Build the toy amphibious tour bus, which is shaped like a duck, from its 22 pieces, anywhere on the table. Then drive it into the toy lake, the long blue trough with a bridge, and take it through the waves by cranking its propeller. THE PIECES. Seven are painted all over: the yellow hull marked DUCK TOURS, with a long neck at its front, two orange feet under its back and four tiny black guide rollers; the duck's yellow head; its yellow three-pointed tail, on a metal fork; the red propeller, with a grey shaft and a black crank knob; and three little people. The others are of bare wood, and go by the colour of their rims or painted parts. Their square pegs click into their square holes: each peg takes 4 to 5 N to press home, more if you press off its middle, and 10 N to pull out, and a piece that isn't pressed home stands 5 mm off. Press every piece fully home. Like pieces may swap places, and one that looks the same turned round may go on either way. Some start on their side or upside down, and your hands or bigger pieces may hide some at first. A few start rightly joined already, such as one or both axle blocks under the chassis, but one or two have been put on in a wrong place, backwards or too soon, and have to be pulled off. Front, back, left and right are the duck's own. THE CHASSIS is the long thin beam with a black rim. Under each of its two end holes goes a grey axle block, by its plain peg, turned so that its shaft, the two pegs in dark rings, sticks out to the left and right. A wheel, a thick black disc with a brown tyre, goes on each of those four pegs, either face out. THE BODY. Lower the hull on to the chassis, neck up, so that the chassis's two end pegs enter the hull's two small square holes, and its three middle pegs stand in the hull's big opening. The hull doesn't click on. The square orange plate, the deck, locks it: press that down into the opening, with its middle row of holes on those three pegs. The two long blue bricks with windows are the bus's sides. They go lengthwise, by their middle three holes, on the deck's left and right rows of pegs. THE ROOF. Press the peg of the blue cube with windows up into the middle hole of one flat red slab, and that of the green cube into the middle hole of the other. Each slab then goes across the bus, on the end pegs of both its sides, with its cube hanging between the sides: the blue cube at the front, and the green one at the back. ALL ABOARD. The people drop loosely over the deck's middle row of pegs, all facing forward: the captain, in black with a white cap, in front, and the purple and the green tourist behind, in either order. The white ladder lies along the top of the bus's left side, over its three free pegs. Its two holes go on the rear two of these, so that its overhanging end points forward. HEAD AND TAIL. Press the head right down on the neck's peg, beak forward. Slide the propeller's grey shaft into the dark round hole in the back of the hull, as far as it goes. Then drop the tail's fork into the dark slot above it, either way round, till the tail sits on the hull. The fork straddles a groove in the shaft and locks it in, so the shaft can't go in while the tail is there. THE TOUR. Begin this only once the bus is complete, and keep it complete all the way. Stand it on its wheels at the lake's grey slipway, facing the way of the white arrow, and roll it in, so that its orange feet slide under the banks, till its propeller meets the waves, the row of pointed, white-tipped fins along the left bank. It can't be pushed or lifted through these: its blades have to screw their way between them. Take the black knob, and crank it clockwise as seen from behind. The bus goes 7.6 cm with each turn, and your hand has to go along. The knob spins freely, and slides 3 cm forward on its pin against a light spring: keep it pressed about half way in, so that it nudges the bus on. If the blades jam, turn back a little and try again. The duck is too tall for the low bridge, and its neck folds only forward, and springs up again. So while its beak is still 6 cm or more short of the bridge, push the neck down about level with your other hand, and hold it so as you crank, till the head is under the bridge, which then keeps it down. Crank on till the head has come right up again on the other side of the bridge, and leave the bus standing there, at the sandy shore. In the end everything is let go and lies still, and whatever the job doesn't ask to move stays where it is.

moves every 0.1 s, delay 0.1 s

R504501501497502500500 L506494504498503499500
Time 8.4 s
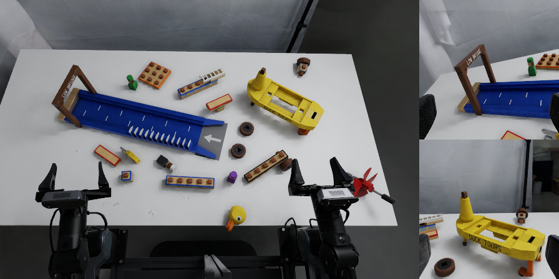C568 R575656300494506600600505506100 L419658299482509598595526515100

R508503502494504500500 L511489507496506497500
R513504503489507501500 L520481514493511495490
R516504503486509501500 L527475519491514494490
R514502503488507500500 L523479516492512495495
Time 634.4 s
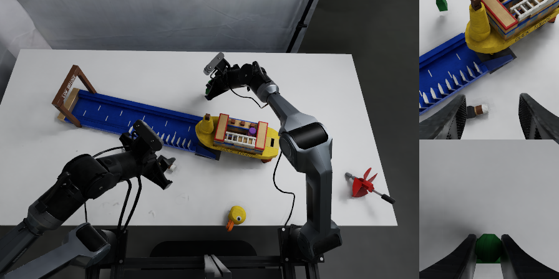C568 R507689384451577540562499578020 L477653304544576547571502430046

R496490497
R497490497
R497490497
R497490497
R497490497
R497490497
R496490497
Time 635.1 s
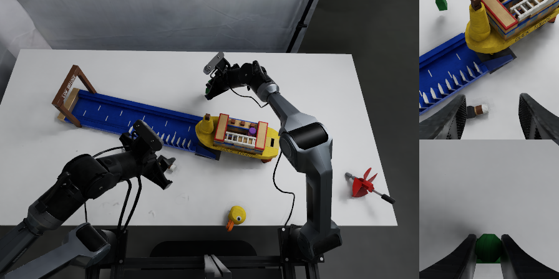C568 R507688384451578540562499578020 L477653304544576547571502430046

R497492498
R498494499
R499496500
R499496500
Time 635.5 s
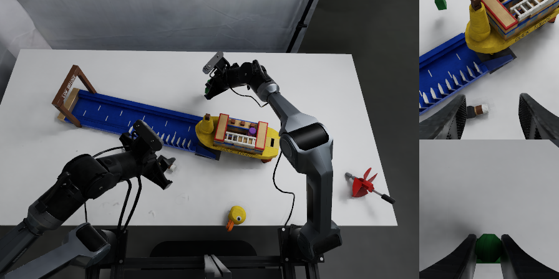C568 R507686384451578540562499579020 L477653304544576547571502430046

R499496500
R499497500
R499497500
R499497500
R499497500
R499497500
R499497500
R499498499
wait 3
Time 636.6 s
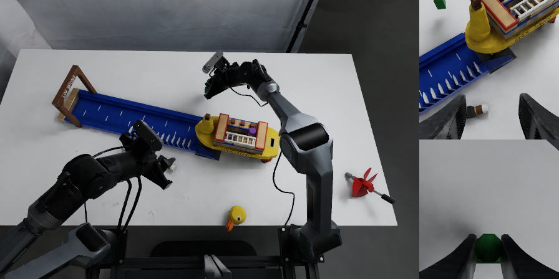C568 R506686384451577540561499579020 L477653304544576547571502430046

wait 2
R505491496500498500490
R511482493501496500490
R518467484502493500490
R524457478503492500490
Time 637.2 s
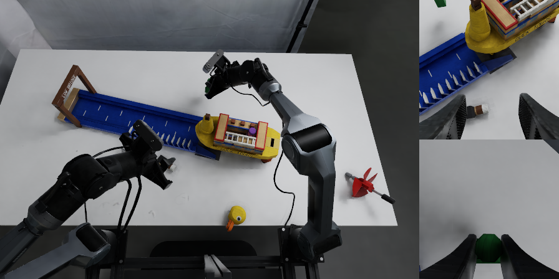C568 R507682382450577539559498581020 L477653304544576547571502430046

R528454469504490500490
R529454463503488500490
R526465461502488499490
R522475462500489499490
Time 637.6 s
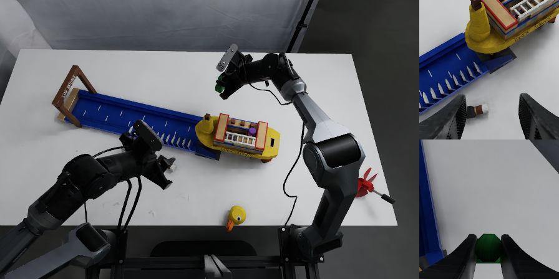C568 R515667374446576537551494586020 L477653304544576547571502430046

R520483463500490499490
R513491474499493500490
R512494473499493501490
R513496468498493501490
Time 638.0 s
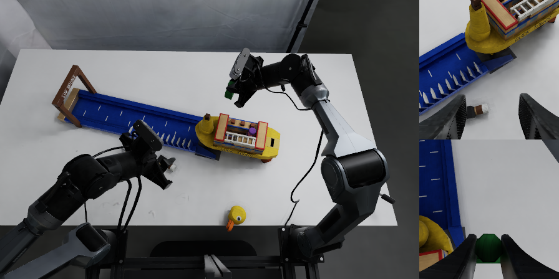C568 R522658362443576532541492591020 L477653304544576547571502430046

R516495461497491501490
R511496471498493501490
R510499469497493501490
R509502467497493501490
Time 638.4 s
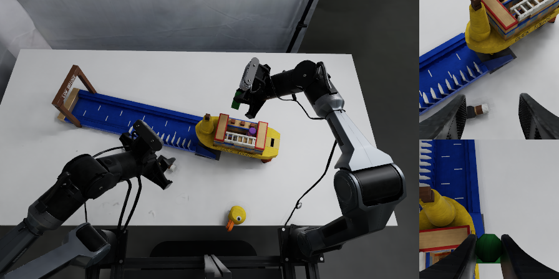C568 R526656351441576526533494594020 L477653304544576547571502430046

R510503466497493501490
R508502471497493501490
R506505477497495502490
R504507481497496502490
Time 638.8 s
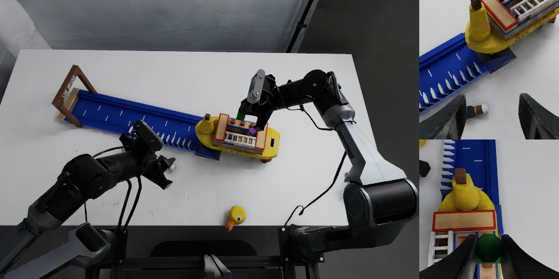C568 R529656341440577520527496596020 L477653304544576547571502430046

R503508485498497502490
R502507487498497502490
R502506490498497502490
R501504493
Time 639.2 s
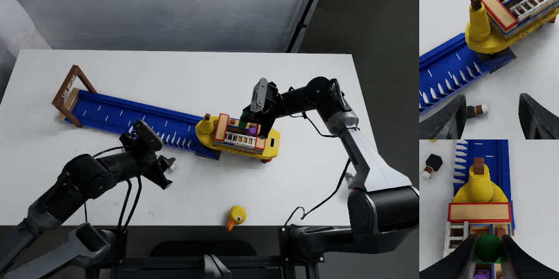C568 R531658336439577517523497597020 L477653304544576547571502430046

R501505496
R500507497
R500509498
R500509499
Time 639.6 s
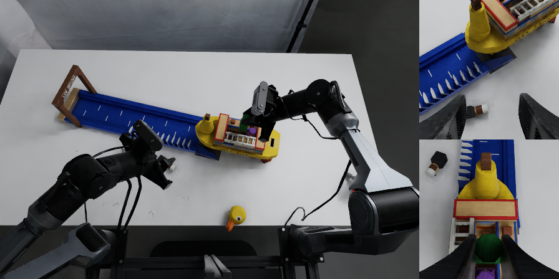C568 R531660335438577515522499598020 L477653304544576547571502430046

R500506501
R501503503
R501502504
R501502503
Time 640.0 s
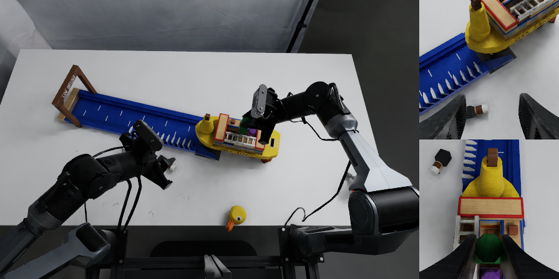C568 R531661334438577513520500598020 L477653304544576547571502430046

R501502503
R501502503
R500501504
R500501504
R500501504
R500501504
R500501504
R501501503
R501502502
R501502501
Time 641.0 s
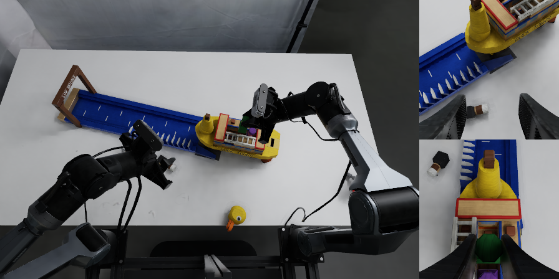C568 R531661334437576515521499598020 L477653304544576547571502430046

R500503500
R500503500
R500503500
R500502500
R500503500
R500502500
R500502500
R500502500
R500502500
R500502500
R500502500
R499503500
R499503500
R499503500
R499503500
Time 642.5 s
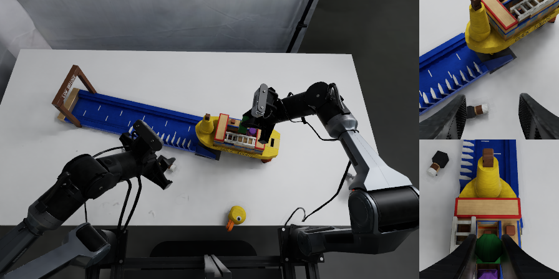C568 R531661334437576514522500598020 L477653304544576547571502430046

R499506500
R499508500
R499508500
R499508499
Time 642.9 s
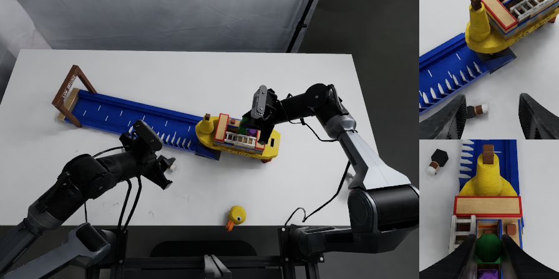C568 R531663334437576514522500598020 L477653304544576547571502430046

R498508498
R498508498
R499506499
R499505500
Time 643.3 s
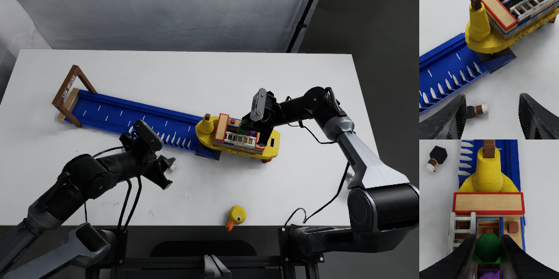C568 R531666334437576515522500598020 L477653304544576547571502430046

R499504499
R499504499
R499504499
R499505499
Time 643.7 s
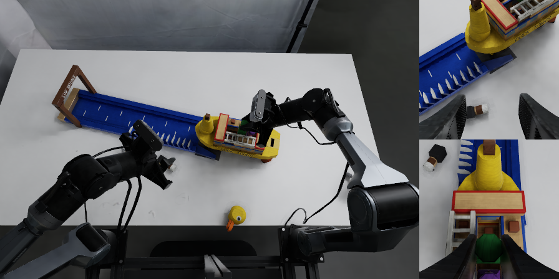C568 R531667334437576515522499598020 L477653304544576547571502430046

R499507499
R499508499
R499508500
R499508500
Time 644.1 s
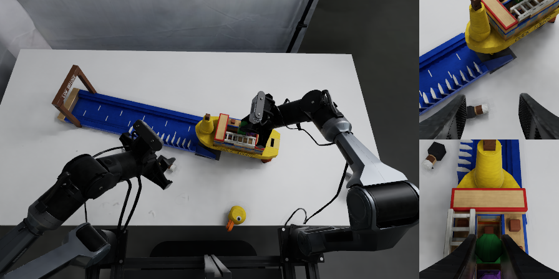C568 R531669334437576515522499598020 L477653304544576547571502430046

R500508500
R500507500
R500506500
R500505500
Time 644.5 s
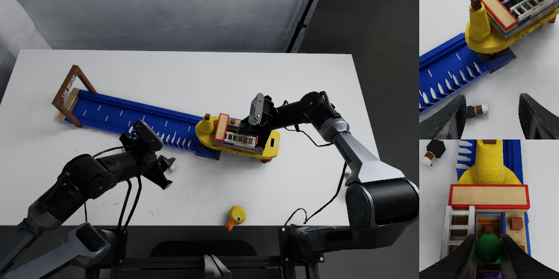C568 R531671334437576514522499598020 L477653304544576547571502430046

R500504500
R500504501
R500504500
R500506500
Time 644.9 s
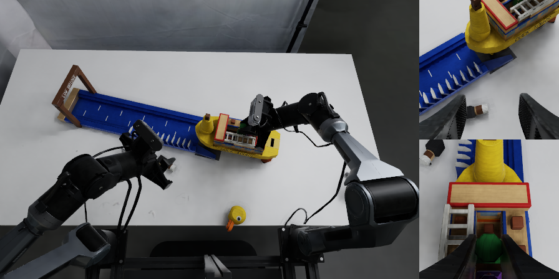C568 R531673334437576514522499598020 L477653304544576547571502430046

R500506500
R501507500500499499490
R501508499
R501506499
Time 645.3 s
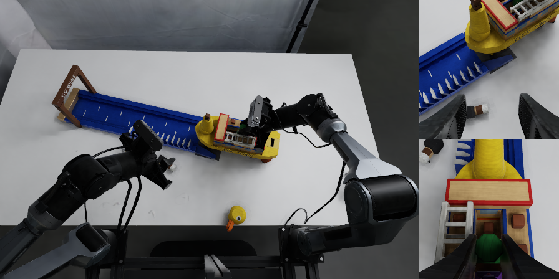C568 R531674334437576514521499598020 L477653304544576547571502430046

R501503499
R500502499
hold
hold
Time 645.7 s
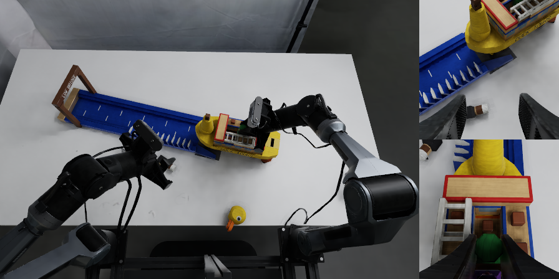C568 R531675334437577515521499598020 L477653304544576547571502430046

hold
R500500500 L495495504502498499500
R500499500 L490490508504495497500
R499498500 L482482513508491494500
R499497500 L477476517510488492500
R499497500500500500514 L472472518512486491500
R499497500500500500507 L469471518513485491500
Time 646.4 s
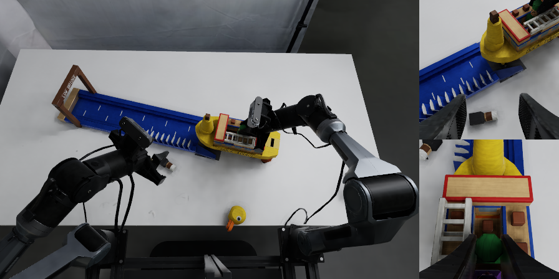C568 R531675334437577515521499598021 L472647307545569557577503436046

R499497500 L478480513509490494500
R503493499 L477480511510490494500
R507487498 L473477510511488493500
R506488498 L479482507509491495500
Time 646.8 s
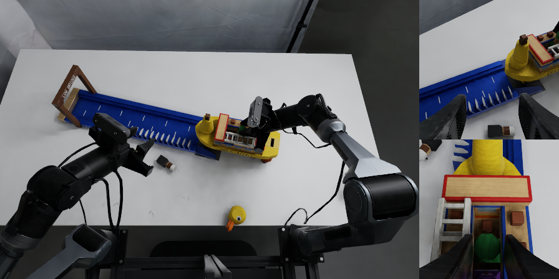C568 R531675335437577515522499598027 L464639311541558570585504447046

R511480496 L477479506510490495500
R516474494 L472477506511488494500
R515464497504500499500 L468474506513487494500
R512457501508501499500 L469474504513487494500
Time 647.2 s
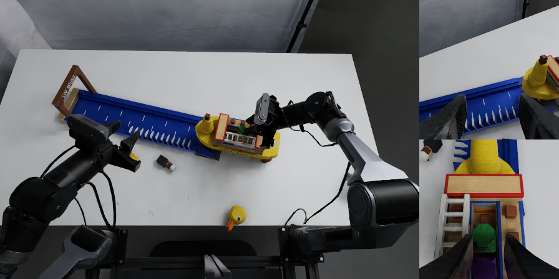C568 R535670335437576516523499597027 L456632313536546581591504458046

R500455506512504498500 L478481502510491496500
R491456510513506499500 L485487501507493497500
R486460511513507499500 L489491501504495498500
R479463513513509500506 L492495501503496499500
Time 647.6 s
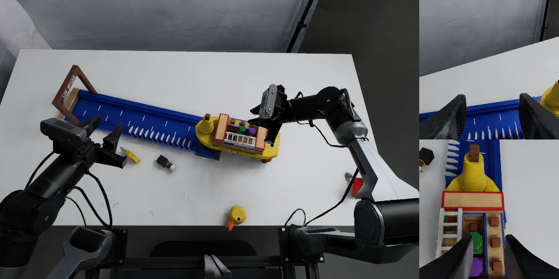C568 R536659336438575525525489596027 L449626313529536589594505467046

R474464512513511502506 L495497501
R470464512513512504500 L497498502
R466468509511512506505 L499499501
R462472507509512508505
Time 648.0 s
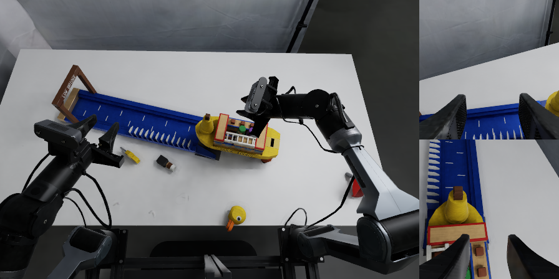C568 R527649339441570540535478591032 L447624313527533591595505470046

R460475505508511510500
R474481503506508507500
R473489499504507508500
R468496495503506508500
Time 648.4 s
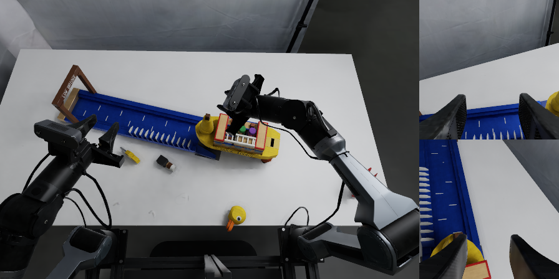C568 R514644340440561551548476585036 L447624313526533591595505470046

R460499493502506510500
R471499495502504507500
R473506494500503506506
R471512490499502506506
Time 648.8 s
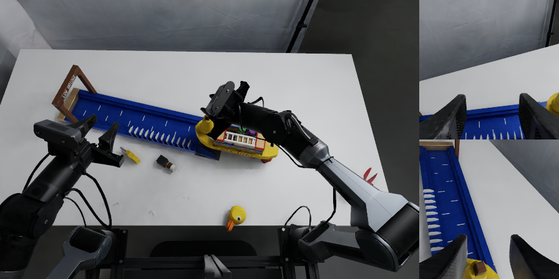C568 R504644337438556555554479582038 L447624313526532591595505470046

R466516486498502507500
R474511490499501506500
R476513488499501505500
R476517486499500504500
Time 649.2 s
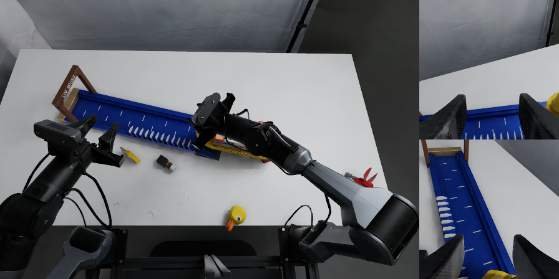C568 R495650333436554554556485581042 L447624313526532591595505470046

R472522482497500505500
R479516486498500503500
R482518485497500503500
R482521483497500503500
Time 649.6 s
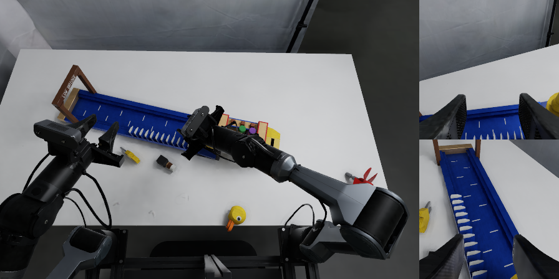C568 R488658328434554552556490582042 L447624313526532591595505470046

R480527480497500503500
R484520485497500502500
R488521485497500502500
R489524483497499501500
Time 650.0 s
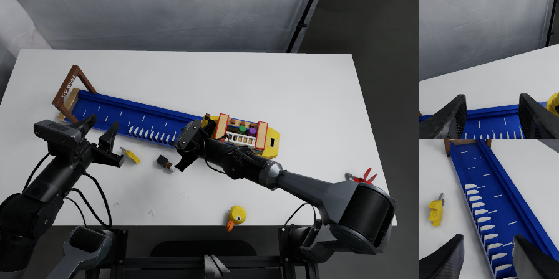C568 R483667322434557549557495582042 L447624313526532591595505470046

R488531479497499500500
R490523483
R493523484498499499500
R495525483497499499500
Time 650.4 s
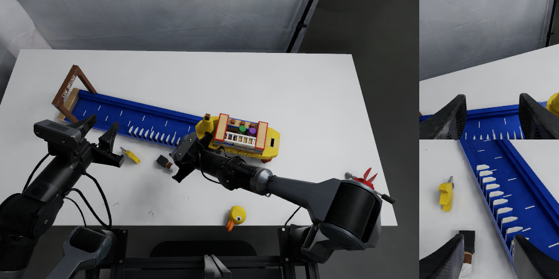C568 R481677316435560547556497583042 L447624313526532591595505470046

R496531481496499498500
R497523485497500499500
R498520487498499498500
R500517489499499498500
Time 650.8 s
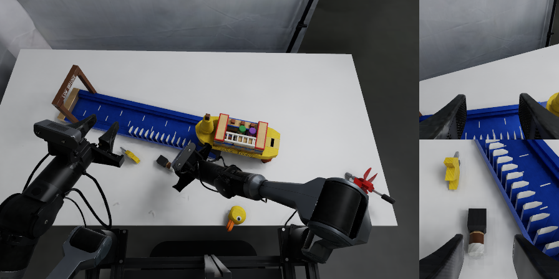C568 R482687311437565543556499583042 L447624313526532591595505470046

R501518490499499498500
R501516491498500499500
R500512492499500499500
R498506494
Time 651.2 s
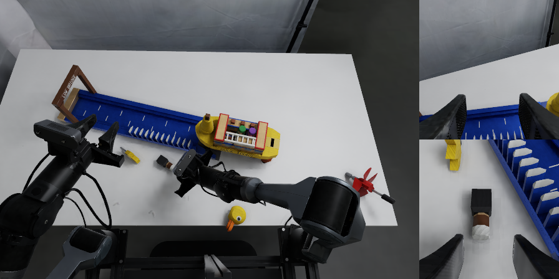C568 R483693308440568542556499583042 L447624313526532591595505470046

R498504495500499500500
R499504496
R500505496500499500500
R500506495
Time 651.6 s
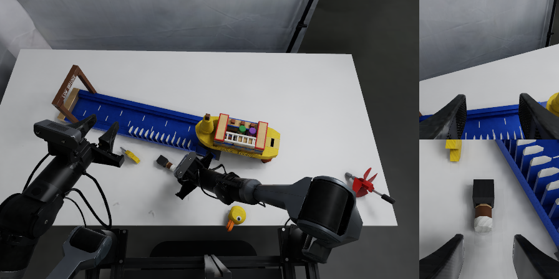C568 R484696307441570541557499582042 L447624313526532591595505470046

R499505495500498499500
R498504495
R497501496
R497500496
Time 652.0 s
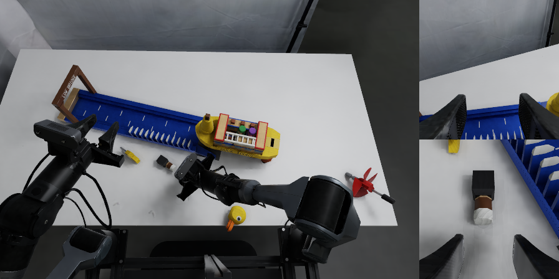C568 R485698306442571540557499582042 L447624313526532591595505470046

R497499497
R497498497
R497498498
R497498498
R497498498
R497498498
R497498498
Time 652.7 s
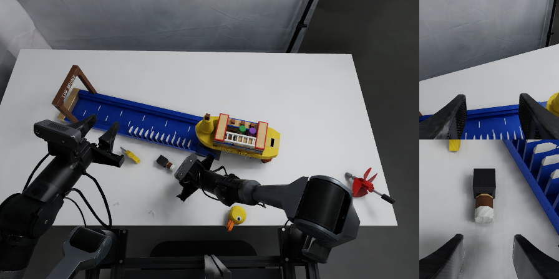C568 R485698306442571540556499583042 L447624313526532591595505470046

R497498498
R497498499
R498498499
R498498499
R498499499
R498499500
R498498500
R499498500
R499498500
R499498500
R499498500
R499498500
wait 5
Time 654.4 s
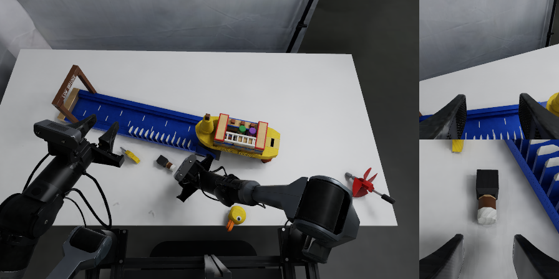C568 R484698306441571540555499583042 L447624313526532591595505470046

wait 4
R496503503
R493506506
R488512509
R484516512
R484516512
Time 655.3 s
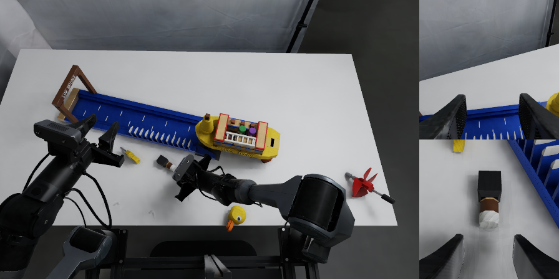C568 R482700306441571539555499584042 L447624313526532591595505470046

R485515512
R489513511
R491511511
R494508509
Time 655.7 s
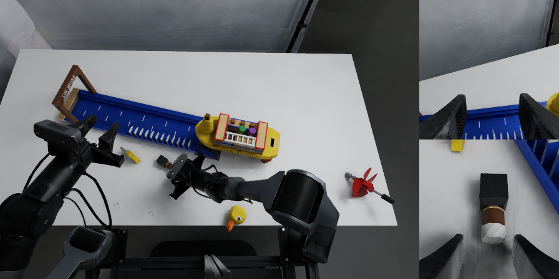C568 R478705308441571539554499584042 L447624313526532591595505470046

R495506508
R497503506
R499502506
R499501505
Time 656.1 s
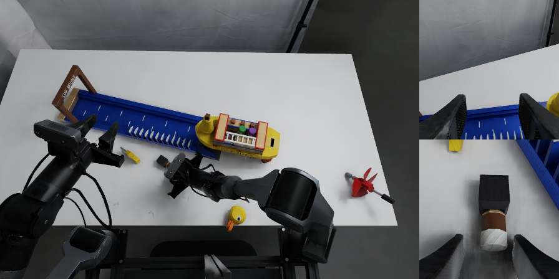C568 R476707309441571539554499584042 L447624313526532591595505470046

R500502505
R500502505
R500502505
R500502505500502500460
R500502505500502500460
R500501504500501500473
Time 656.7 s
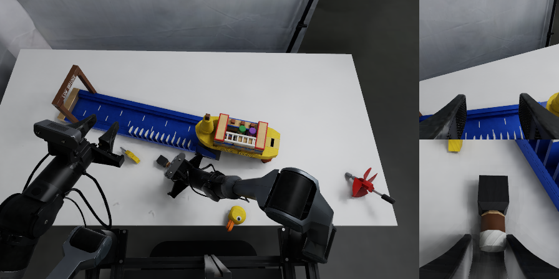C568 R476707310441570539555499584024 L447624313526532591595505470046

R500501504500501500480
R500501503500501500480
R500501504500501500480
R500496503
R500491503
R500482503
R500474503
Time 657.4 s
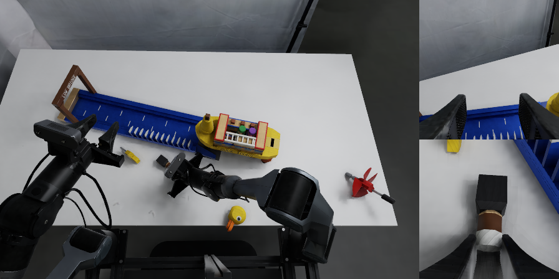C568 R476706310441570540555499584020 L447624313526532591595505470046

R500475502
R501481502
R501490501
R501495501
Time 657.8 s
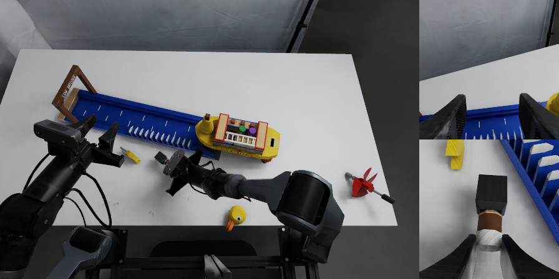C568 R476699310441570540555499583020 L447624313526532591595505470046

R500496501
R500496501
R500496501
R500496501
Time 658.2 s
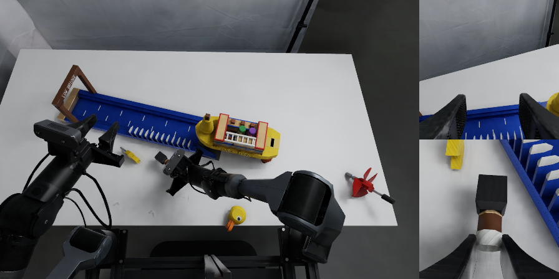C568 R476699310441570540555499583020 L447624313526532591595505470046

R500496501
R500496501
R500496501
R500496501
R499497501
R499498501
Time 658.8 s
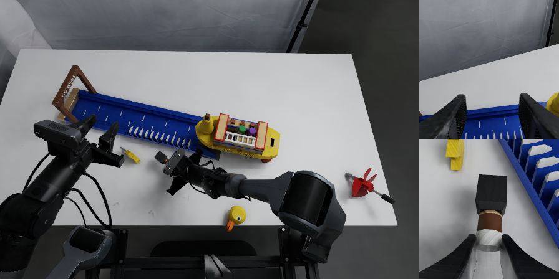C568 R476699310441570540555499583020 L447624313526532591595505470046

hold
hold
hold
R497490504500502503490
R493480508500503506490
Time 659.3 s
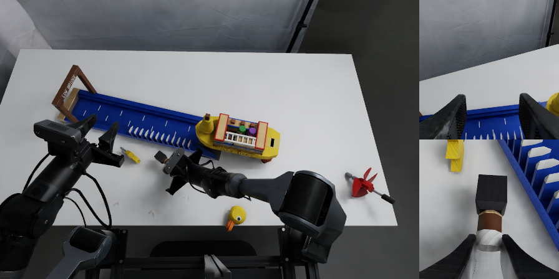C568 R476698311441570540555499583020 L447624313526532591595505470046

R489463514499506511490
R487452518497508515490
R490446521494511517490
R493445522491513518490
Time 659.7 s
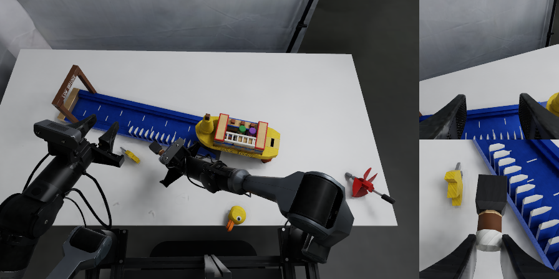C568 R472686315436563543560507579020 L447624313526532591595505470046

R498447521489513518490
R502450520487513518490
R507454520486514518490
R509457519485513517490
